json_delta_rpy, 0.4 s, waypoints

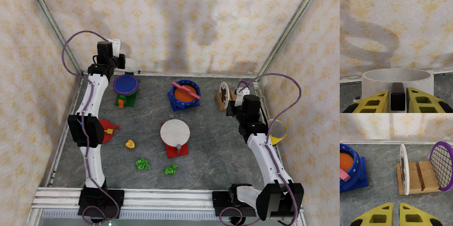R 398 -293 229, 85 3 -53, 3 -100 0, 0. L 627 257 270, 85 -9 -53, -11 -99 0, 14. Camera -108 11 995, 50 -1 -87, 1 -100 2

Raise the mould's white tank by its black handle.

{"left": {"position": {"x": -37.8, "y": 3.4, "z": -7.7}, "rotation": {"roll": -1.0, "pitch": -10.4, "yaw": 0.2}, "grip": 0.00}}
